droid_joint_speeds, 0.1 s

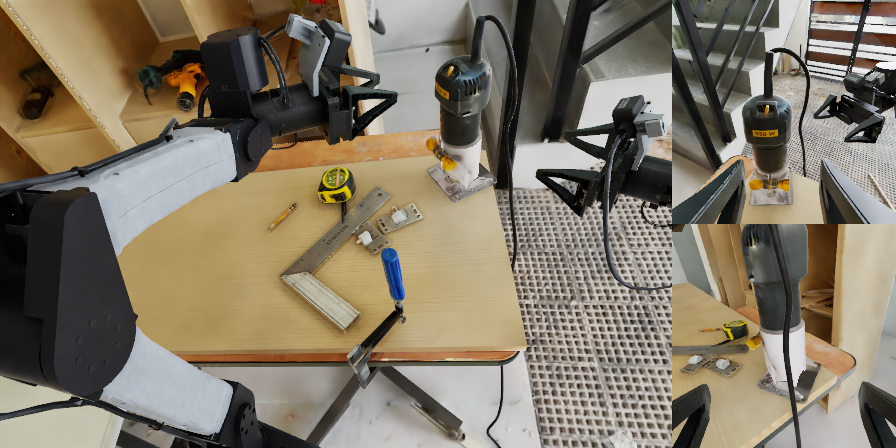R joints 18 137 85 45 -55 -1, 507 4 128, 27 96 -7, 96 -28 -8, 98. L joints 9 86 59 10 52 13, 432 242 275, 70 -69 -18, -70 -71 1, 49. Camera -14 43 617, 51 38 -77, 38 -90 -19

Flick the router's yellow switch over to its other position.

[-0.04, -0.02, -0.04, 0.03, -0.05, 0.01, 0.00, 0.00, -0.07, -0.05, 0.02, -0.05, 0.03, 0.51]
